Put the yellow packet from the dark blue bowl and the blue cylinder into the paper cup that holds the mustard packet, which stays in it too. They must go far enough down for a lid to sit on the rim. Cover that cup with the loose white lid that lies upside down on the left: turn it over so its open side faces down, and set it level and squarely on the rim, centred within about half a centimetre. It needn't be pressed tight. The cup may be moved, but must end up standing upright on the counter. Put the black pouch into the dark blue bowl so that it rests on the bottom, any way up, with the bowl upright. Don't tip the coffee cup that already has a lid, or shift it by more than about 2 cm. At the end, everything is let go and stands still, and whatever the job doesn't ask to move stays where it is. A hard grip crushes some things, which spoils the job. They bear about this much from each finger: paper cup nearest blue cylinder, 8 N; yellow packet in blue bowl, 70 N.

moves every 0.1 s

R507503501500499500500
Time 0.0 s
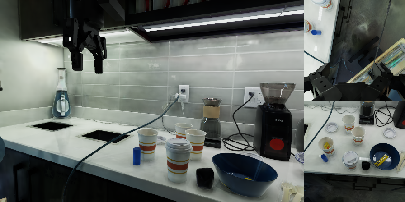C505 R460492347502600501483501402085

R514506502500498501500
R533515505500495501483
R550522508499492502483
R568530510499490503468
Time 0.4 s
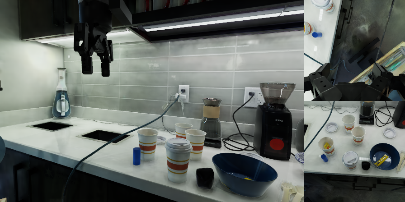C505 R467495348501600500486501401081

R579535512499488503468
R587539513499487504460
R590541514499486504469
R592542514499486504476
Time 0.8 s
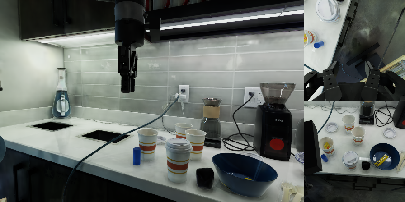C505 R487503351498600500496500400050

R593542515499485504484
R593542515499485504491
R593543515499485504500
R593543515499485504500
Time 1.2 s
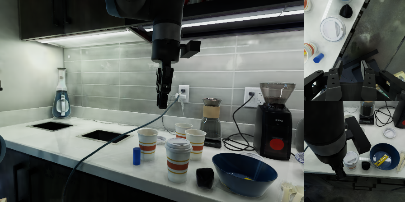C505 R509512355495600499508499400037

R594543515499486504500
R594543515499486504500
R594543514499486504500
R593544514499486505500
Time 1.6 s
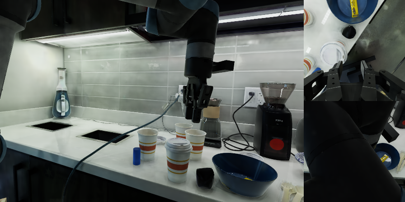C505 R532522359493600497520499402037

R593544514499485505500
R590543514499486505500
R588542514500486505500
R578538513500488504500
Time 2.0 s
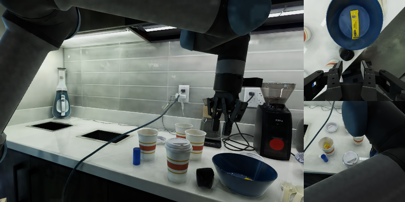C505 R554532362490599496531499405037

R569534511500489504500
R552527509500491503500
R538521507500493502500
R524515505500496502500
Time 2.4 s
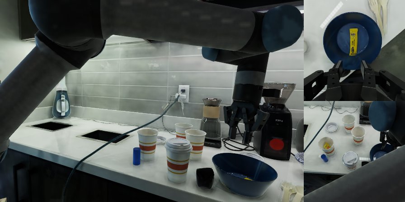C505 R568538364488599495539500408037

R513510503
R506507502
R502505501
R501504501
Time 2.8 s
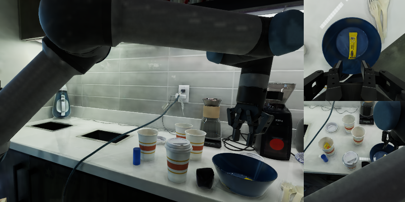C505 R571539365487599495540500408037

R500503501
R500503500
R499502500
hold
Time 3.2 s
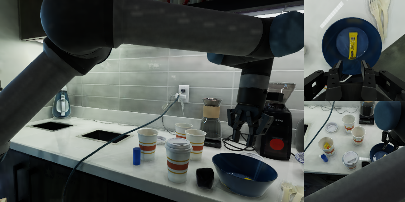C505 R571540365487599495540500408037

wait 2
R501507500
R502513501499500501500
R506528502498501503500
R510542502497502506500
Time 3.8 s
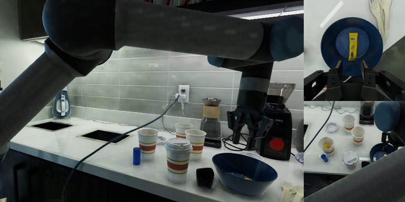C505 R571543365486599494540500408037

R513554503497502507500
R515562503497503508500
R516564503496503509500
R516565503496503509500
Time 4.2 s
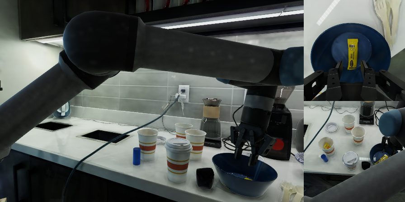C505 R575557366479597492538500408037

R513555503497503508500
R510544502497502506500
R506532502498502504500
R504522501
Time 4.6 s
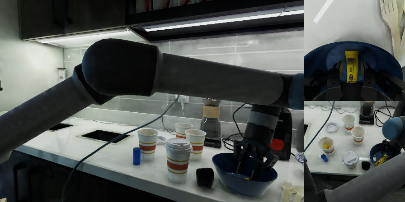C505 R577569367473596490536500407037

R502514501
R502508500
R501504500
hold
